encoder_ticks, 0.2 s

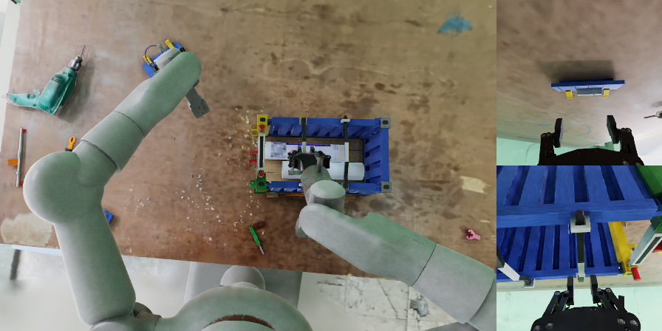R joints 139 33 -123 -118 -4 -15 57, 419 -76 257, 50 8 -86, -14 99 1, 21. L joints -103 24 129 -57 6 -8 -57, 637 312 115, 40 32 -86, -68 73 -4, 59. Camera 265 32 1150, 12 2 -99, 16 -99 0
3633,2426,647,706,2006,1874,2701,21,877,2318,3518,1395,2122,1961,1394,59

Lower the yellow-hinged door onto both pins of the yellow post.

3633,2426,647,706,2006,1874,2701,22,897,2303,3529,1413,2134,1982,1397,60
